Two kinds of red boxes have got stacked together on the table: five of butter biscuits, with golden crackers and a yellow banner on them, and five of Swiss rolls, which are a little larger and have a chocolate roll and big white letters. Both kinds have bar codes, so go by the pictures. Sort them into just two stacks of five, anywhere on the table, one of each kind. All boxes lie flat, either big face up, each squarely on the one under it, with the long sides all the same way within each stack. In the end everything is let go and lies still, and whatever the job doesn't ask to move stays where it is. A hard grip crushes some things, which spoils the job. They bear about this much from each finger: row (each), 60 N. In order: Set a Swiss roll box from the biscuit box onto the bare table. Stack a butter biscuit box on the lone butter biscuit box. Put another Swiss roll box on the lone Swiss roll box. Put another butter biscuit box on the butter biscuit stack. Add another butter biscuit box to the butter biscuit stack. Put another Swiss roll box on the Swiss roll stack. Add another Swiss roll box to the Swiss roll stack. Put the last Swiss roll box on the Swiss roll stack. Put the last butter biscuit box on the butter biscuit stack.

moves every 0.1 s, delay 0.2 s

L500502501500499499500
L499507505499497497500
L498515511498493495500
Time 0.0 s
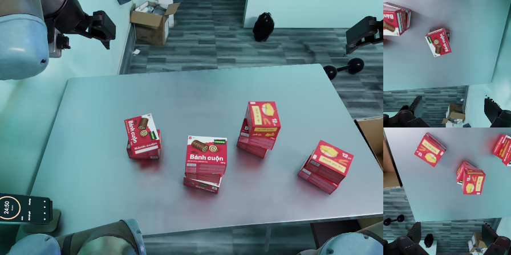C553 R592593370500589547400500499088 L446592374501587549400500502087

L496523517496490492500
L495532521495486489500
L494539523493483486500
L493546525492479485500
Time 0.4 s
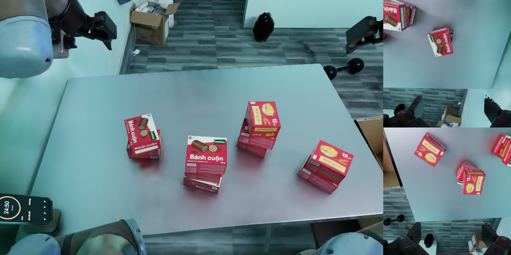C553 R592593370500589547400500499088 L445597378503588547401507493087

L493552526491477484500
L493557526490474483500
L493562524489472481500
L493565521488470481500
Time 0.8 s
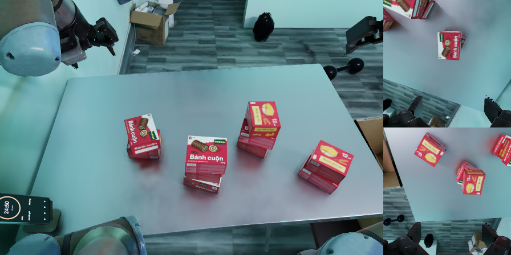C553 R592593370500589547400500499088 L442613387508591540409523466087

L493568517488469481500
L494569513487469482500
L495569509486468482500
L497568505485468482500
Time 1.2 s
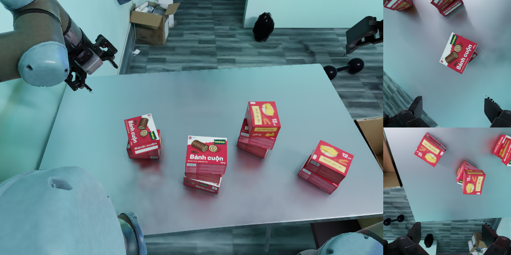C553 R592593370500589547400500499088 L440636394517594531435534432087

L499566501485468483500
L501563498485470484500
L502558495485471486500
L503553493485473487500
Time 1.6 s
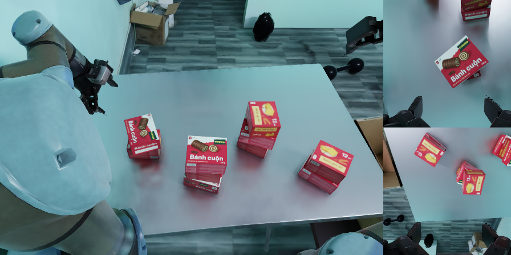C553 R592593370500589547400500499088 L439660396527594522475529408087

L503547491486475489500
L504542491487478490500
L504535491489481491500
L504528492491484493500
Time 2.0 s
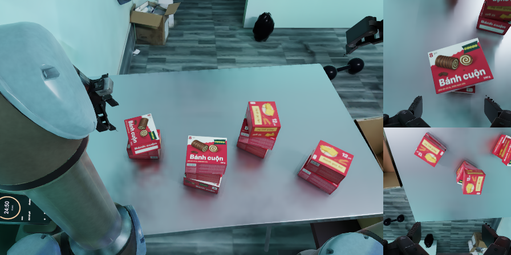C553 R592593370500589547400500499088 L440679394535592516510513401087

L503520493494489495500
L502512495496493497500
L501506498498497498500
L501502499
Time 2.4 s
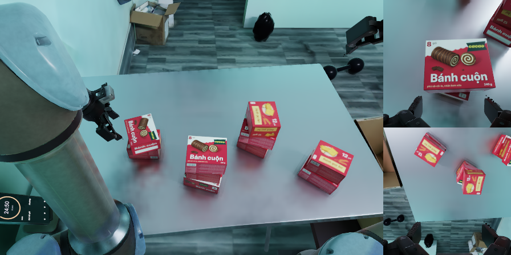C553 R592593370500589547400500499088 L441688391539591513529502404087

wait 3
R498501502
R493503506499502502500
R485506514498504505500
R476510522497506507500
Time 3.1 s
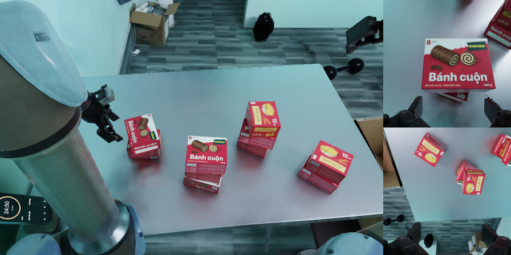C553 R591593371499589547400500500088 L441689391540591513530500405087

R467513529496507509500
R459518533495509511500
R452523537494510513500
R445528539492512514500
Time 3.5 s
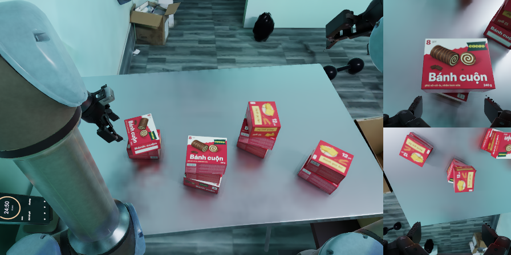C553 R583597379495590543401491507088 L441689390540591513530500405087

R439533540491514515500
R433538539489515515500
R428543538488516515500
R425548535486517514500
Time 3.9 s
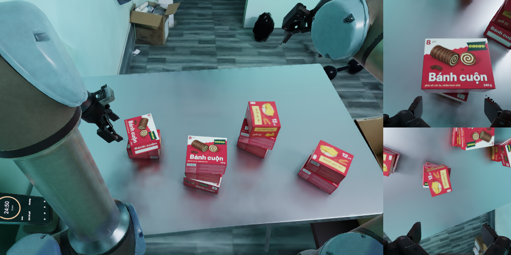C553 R563608392485592536406475524088 L441689390540591513530500405087

R423553530485518514500
R422558525484518513500
R422562519483518512500
R423564514482519510500
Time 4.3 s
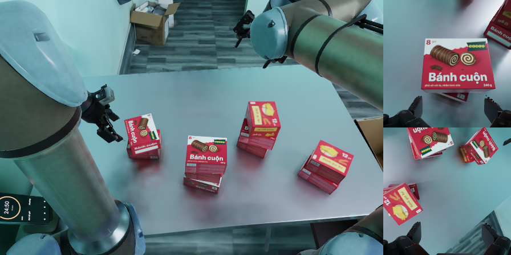C553 R536626404475594524419466549088 L441689390540591513530500405087

R425566508481519509500
R429567503481518507500
R434566497482517506500
R440564493483516504500
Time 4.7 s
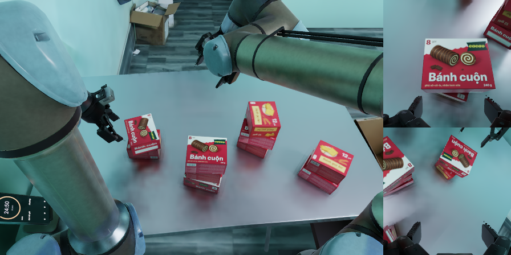C553 R509649409467594510438471573088 L441689390540591513530500405087

R445561489484515504500
R452557487485514502500
R459550486486512502500
R466543487488511501500
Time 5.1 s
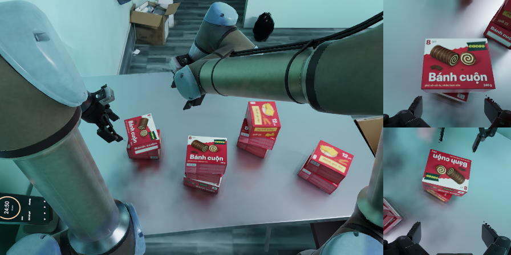C553 R488672407462592497456485588088 L441689390540591513530500405087

R473535488490508501500
R481527490493506500500
R489516494496503500500
R495507497
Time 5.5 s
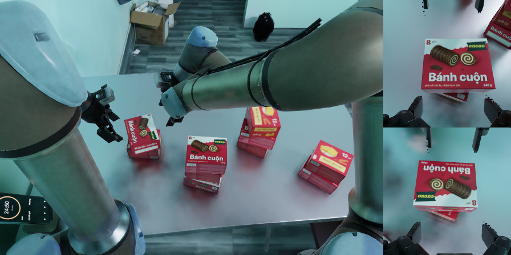C553 R476687402460591489468498595088 L441689390540591513530500405087

R498502499
hold
hold
hold
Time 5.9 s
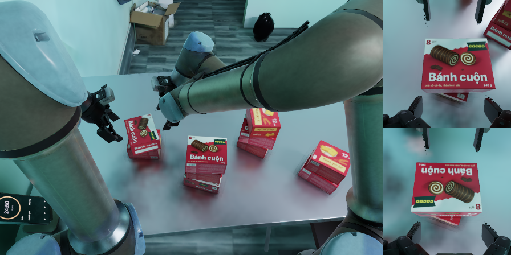C553 R475689401460591487469500595088 L441689390540591513530500405087

R499506498499500500461 L500506499500500500461
R499512497499500500461 L500511498500500500461
R499515496500500500461 L500515497500500500463
R500515496500500500477 L500513497500500500478
R500513497500500500492 L500512497500500500494
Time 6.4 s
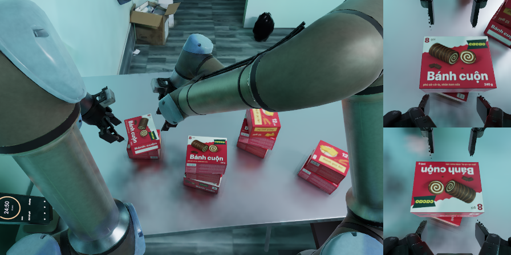C553 R474692401460590487469500595064 L441692390540591513530500405062

R501512497 L500511497
R500510497 L500510498
R500510497 L500509498
R500509498 L500508498
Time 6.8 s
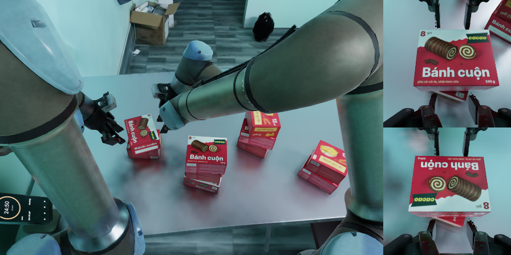C553 R474696400459590487469500595048 L441696389540591513530500405048

R501508498 L500507498
R501507498 L499506498
R500507498 L499506499
R500506498 L499505499
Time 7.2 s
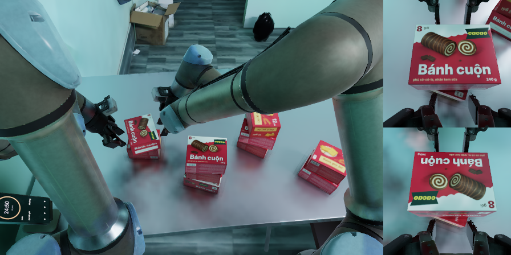C553 R474699399459590487469500595048 L442699388540591513530500405048

R499504498 L501503500
R498502498 L503501500
R497501498 L504501501
R497501499 L504500501
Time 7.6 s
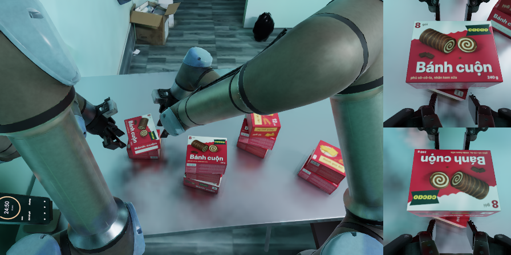C553 R474700398459590487469500595048 L441700388540591513530500405048

R497501499 L503500501
R497501500 L503499501
R497500500 L502499502
R497500500 L502500502
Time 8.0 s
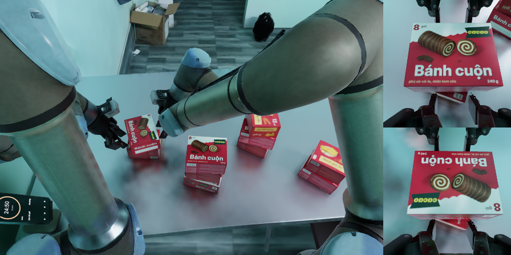C553 R473701398459590487469500595048 L443700388540591513530500405048

R497500499 L502500502
R497500500 L503500502
R497500500 L503499502
R497500500 L502499502
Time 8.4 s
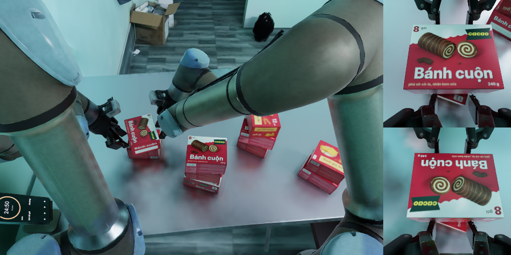C553 R472701397459590487469500595048 L444700388540591513530500405048

R497500499 L502499502
R497500500 L502499502
R497500500 L503500502
R497500500 L502500502
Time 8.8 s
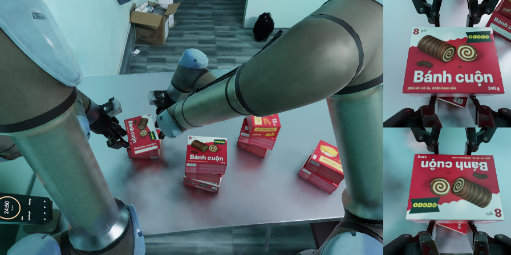C553 R471701397460590487469500595048 L445700389540591513530500405048

hold
hold
hold
hold
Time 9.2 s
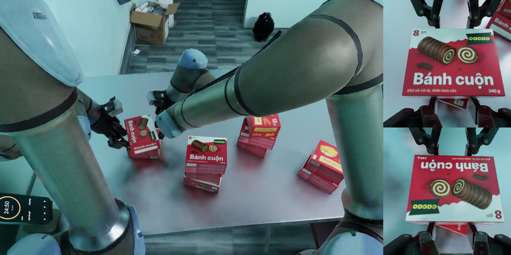C553 R471701397460591487470500595048 L445700389540591513531500405048

R498499500 L501499501
R498499500
R498499500
R498499499
R498499499
R498499499
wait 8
R499499499
R499499500
R499498500 L501498500
R499497500 L501497500
R499491500 L501491500
R499485500 L501486501
R498480500 L500481501
R498480500 L500481501
R498480501 L500482501
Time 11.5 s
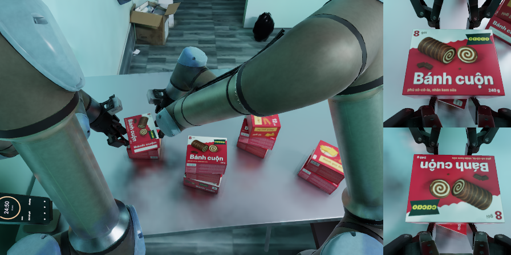C553 R471698397460591486470501595048 L445698389540591513531500405048

R498486501 L500488501
R498491501 L500494501
R498496500
R498496500
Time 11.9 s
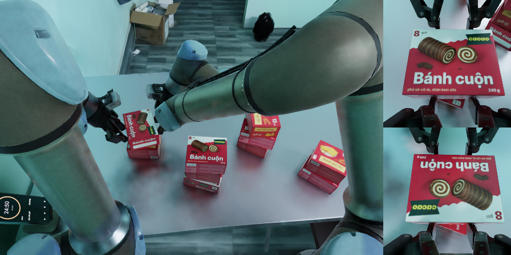C553 R471694397460591486470501595048 L445693389540591513530500405048

R498497500
R499497500
R499497500
R499498500
R499498500
R499498500
R499498500
R499498500
R499498500
R499498500
R499498500
R499498500
R503499504500498500500 L506500503500498500500
R508499508500496500500 L511501505500496500500
R512500511500495500500 L515502507500495500500
R512502510500495500500 L515503506500495500500
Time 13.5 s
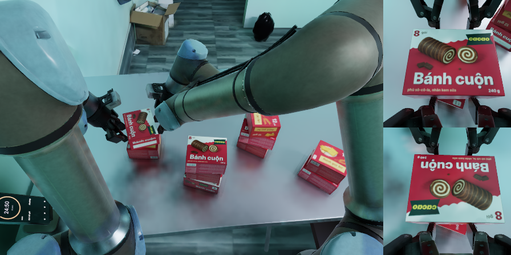C553 R471693398460591486468500595048 L446692390540591513532500405048

R512503510500495500500 L515503506500495500500
R512503511500494500500 L516502506500495500500
R512503510500494500500 L515502506500495500500
R511502510500495500500 L515502506500495500500
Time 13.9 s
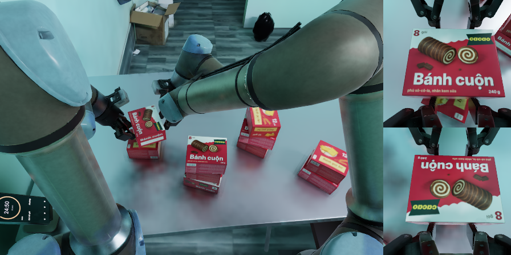C553 R476693402461591484462500593048 L451693392539591516538500407048

R511502510499495500500 L515503506500495500500
R511502510499495501500 L515503506500495500500
R511502510499494501500 L516502507500495500500
R512502510500495501500 L516502507500495500500
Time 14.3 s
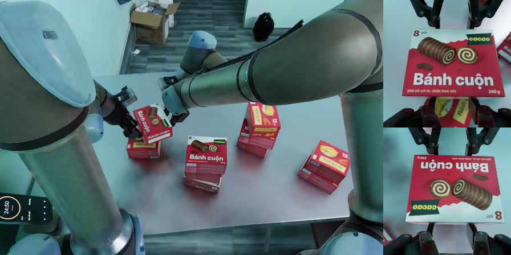C553 R480694406463591482456500590048 L456694394538591519544500410048

R511502511500495500500 L516502507500495500500
R511502510500495500500 L516502507500495500500
R511502511500494500500 L515502507500495500500
R512502510500494500500 L516502507500495499500
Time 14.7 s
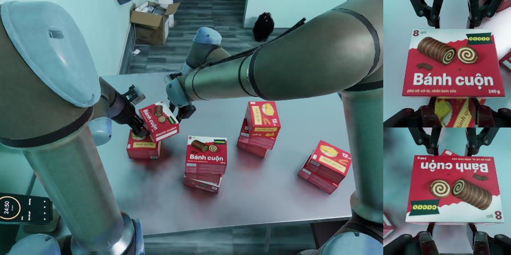C553 R485695409463591479451500587048 L461694396536591521549500413048

R511503510500495500500 L515502507500495499500
R511503510499495500500 L516502507500495500500
R511504510499495500500 L516502508500495500500
R512504510499494500500 L516503508501495500500
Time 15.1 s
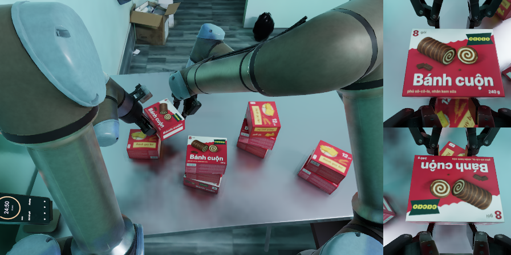C553 R489695413465591477445500583048 L467695399535591523555500417048

R511504510500495501500 L516503508500495500500
R511503510500495501500 L516503508501495500500
R511503510500495500500 L516502508500495500500
R510504509499495500500 L515504507501495500500
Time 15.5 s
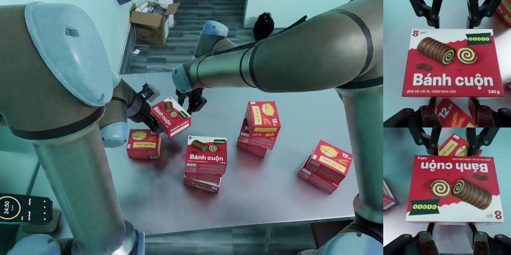C553 R493696417467591475440500580048 L472696401534591525560500420048

R510506509500495500500 L515504507500495500500
R511508509500495500500 L515506507500495500500
R511507509500495500500 L515505508500495500500
R511507509499495500500 L515506508501495500500
